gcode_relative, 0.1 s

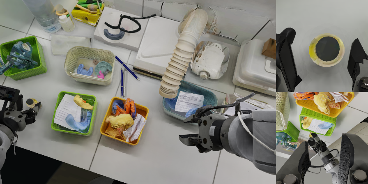R 317 -51 243, 7 47 -88, -95 -25 -21, 29. L 297 442 49, 74 2 -67, 3 -100 1, 48. Camera 210 48 891, 25 7 -97, 26 -97 0

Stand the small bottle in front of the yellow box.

T1 G91 G1 X0.0 Y0.0 Z0.0 A0.0 B0.0 C0.0 S30.3
T2 G91 G1 X-0.5 Y0.9 Z3.1 A-0.4 B4.0 C1.4 S47.9
